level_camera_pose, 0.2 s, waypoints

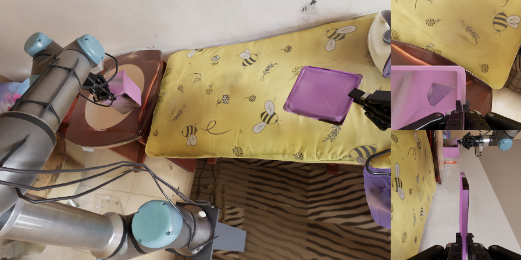R 128 578 332, -62 1 78, 0 -100 1, 9. L -633 569 556, -2 100 3, 18 4 -98, 4. Camera 729, -39 80 47, 90 44 0
R532645333438501578500400501009 L342642389498600503518504402004

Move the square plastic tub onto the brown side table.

R532645333438501578500400501000 L328648389498600504522504403000
